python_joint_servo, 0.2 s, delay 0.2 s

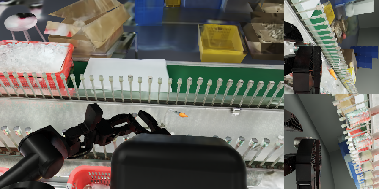R joints -21 -34 63 -111 132 10 21, 455 85 377, 77 64 0, -60 72 34, 44. L joints 2 55 -19 -125 43 21 -12, 448 101 349, 61 -72 -34, -76 -65 1, 25. Camera -48 37 1063, 67 3 -75, 5 -100 0
right.servo_j([-0.363, -0.586, 1.102, -1.940, 2.305, 0.172, 0.370])
right.gripper.move(0.044)
left.servo_j([0.027, 0.954, -0.336, -2.186, 0.745, 0.372, -0.205])
left.gripper.move(0.025)

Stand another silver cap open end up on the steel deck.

right.servo_j([-0.366, -0.584, 1.102, -1.938, 2.303, 0.171, 0.370])
right.gripper.move(0.016)
left.servo_j([0.026, 0.954, -0.335, -2.187, 0.744, 0.372, -0.204])
left.gripper.move(0.015)
